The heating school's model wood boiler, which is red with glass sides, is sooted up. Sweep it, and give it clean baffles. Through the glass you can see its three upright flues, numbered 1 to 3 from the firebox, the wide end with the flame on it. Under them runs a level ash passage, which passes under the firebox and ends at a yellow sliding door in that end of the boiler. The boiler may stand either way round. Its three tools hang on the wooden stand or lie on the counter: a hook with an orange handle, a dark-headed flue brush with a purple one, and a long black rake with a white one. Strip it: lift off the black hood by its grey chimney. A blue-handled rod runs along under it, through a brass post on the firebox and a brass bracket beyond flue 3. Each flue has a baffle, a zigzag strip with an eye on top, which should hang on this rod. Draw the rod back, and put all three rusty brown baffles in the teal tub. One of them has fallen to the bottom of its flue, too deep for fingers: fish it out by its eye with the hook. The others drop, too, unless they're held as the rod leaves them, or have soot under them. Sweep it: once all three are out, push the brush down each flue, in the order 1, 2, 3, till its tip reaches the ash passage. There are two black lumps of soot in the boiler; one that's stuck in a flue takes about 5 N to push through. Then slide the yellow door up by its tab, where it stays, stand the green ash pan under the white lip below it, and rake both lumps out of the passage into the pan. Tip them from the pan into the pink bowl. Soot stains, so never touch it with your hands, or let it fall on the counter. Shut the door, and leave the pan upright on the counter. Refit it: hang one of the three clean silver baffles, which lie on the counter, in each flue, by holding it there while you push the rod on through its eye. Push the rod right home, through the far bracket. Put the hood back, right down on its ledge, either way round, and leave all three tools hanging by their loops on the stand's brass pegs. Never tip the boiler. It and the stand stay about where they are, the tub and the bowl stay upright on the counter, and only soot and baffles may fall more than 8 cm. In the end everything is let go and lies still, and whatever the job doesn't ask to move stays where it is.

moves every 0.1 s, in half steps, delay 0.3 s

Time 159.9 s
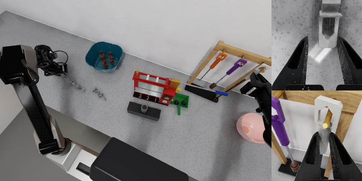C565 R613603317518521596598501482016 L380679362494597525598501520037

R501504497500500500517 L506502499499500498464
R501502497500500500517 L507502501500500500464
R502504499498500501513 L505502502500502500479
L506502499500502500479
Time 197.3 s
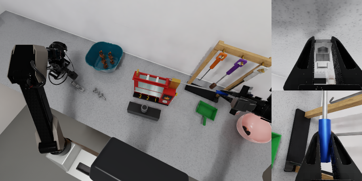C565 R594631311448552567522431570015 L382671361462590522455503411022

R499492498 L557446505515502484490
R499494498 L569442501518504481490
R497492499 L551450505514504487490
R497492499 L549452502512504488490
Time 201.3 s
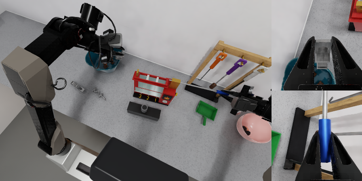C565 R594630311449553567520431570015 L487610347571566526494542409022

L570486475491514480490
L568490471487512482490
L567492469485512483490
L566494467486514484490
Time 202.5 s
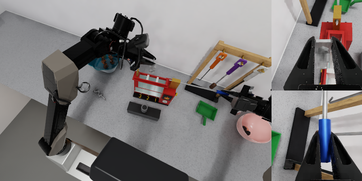C565 R594630311449553567520431570015 L520608334590544493485514402022

L523502483494506496490
L520500482494506496490
L522496481496506495490
L520494482496506495490
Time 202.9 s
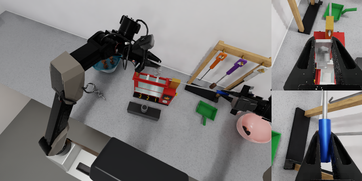C565 R594630311449553567520431570015 L525608330591540486481508402022

L518494483496506495490
L518494483496506495490
L518494483496506495490
L516492486498506496490
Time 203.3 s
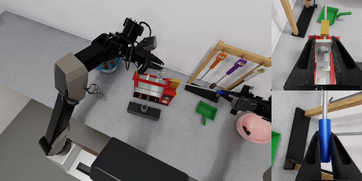C565 R594630311449553567520431570015 L528609328591538482479503402022

L509492491
L506492493
L505494491
L503492492
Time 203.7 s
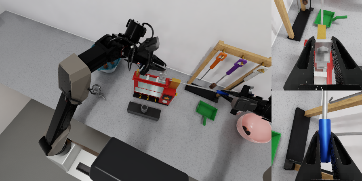C565 R594630311449553567520431570015 L530609327591536479477500403022

L503490492
L504494494
L503496497
L501498497
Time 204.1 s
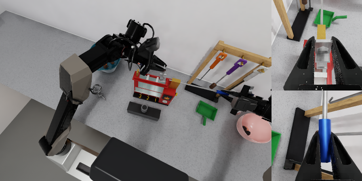C565 R594630311449553567520431570015 L531610327591536478477500403022

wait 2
L502506499505498502490
L504514498511498506490
L505518496510498507490
L505518496503500505490
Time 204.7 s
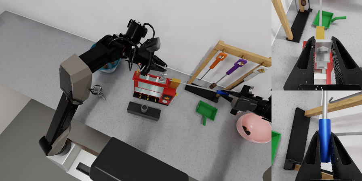C565 R594630311449553567520431570015 L531609326591536478476501403022

L504516498503500505490
L504518500
L504518500500500504490
L503522501501500506490
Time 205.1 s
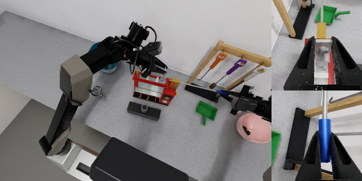C565 R594630311449553567520431570015 L532612326590540481476506403022

L503520503
L503512501
L502506499
L501504502
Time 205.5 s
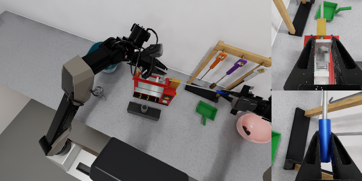C565 R594630311449553567520431570015 L532615326588543481476506403022

L501504502
hold
hold
hold
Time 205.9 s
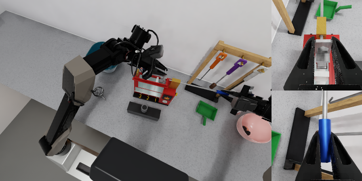C565 R594630311449553567520431570015 L533616325588543481476506403022

L501518502499498503490
L501534502498498505490
L502542499499500507490
L502542499
R486500504 L502526499
R470502507 L499512498
R476500505
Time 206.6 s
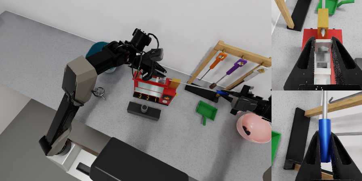C565 R594630311449553567520431570015 L533621326587545482477505403022

R480498505
R482500504
R478500506
R487500501
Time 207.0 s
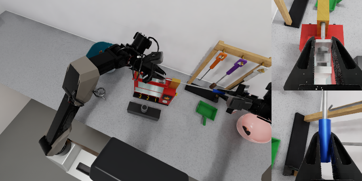C565 R590630312448553567520431570015 L533625326586547481477504403022

R490500502
R488500503
R486500502
R487500501
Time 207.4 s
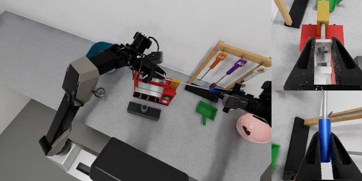C565 R587630313448553567520431569015 L533625326587546481477504403022

R488500503
R490500502
hold
hold
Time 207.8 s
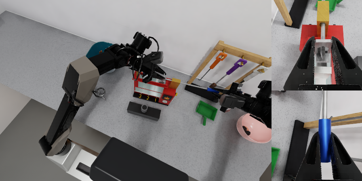C565 R584630314449553568520431569015 L533625326587546481477504403022

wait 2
L500508500
L500516500
L497516499499500503514
L497510499499500503514
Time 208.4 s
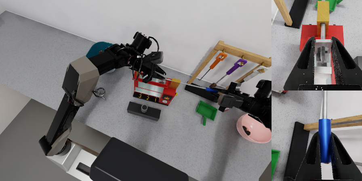C565 R583630314449553567520431569015 L533625326587546481477505403022

L499504498499500503511
L499506498
L500504500
L500506500
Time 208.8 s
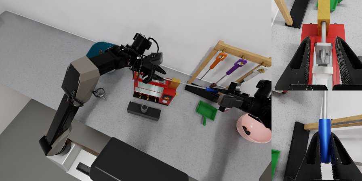C565 R583630314449553568520431570015 L533626326587546482477505403033

hold
L482474504
L464446508
L450444512504500505500
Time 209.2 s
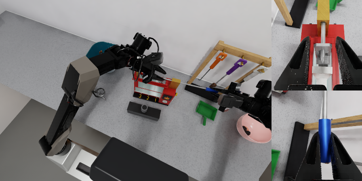C565 R583630314449553568520431570015 L533626326587546482477505403034

L441452516510498508500
L439476511509496516508
L437488507511496519508
L435492503512498521505
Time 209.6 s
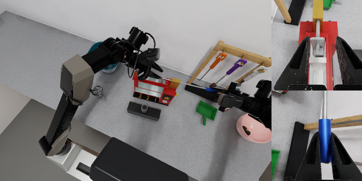C565 R583630314449553568520431570015 L527619325584550480474505403034

L434490504512498521500
L434494506512498521500
L436498505510496522500
L436502505510496522500
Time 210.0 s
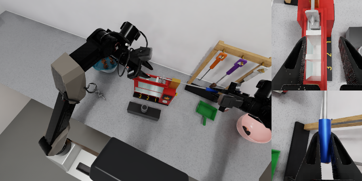C565 R583630314449553568520431570015 L515618326576563485474509404042

L435504503510498522500
L435508501508498523500
L435512501506498522500
L437516502506498522500
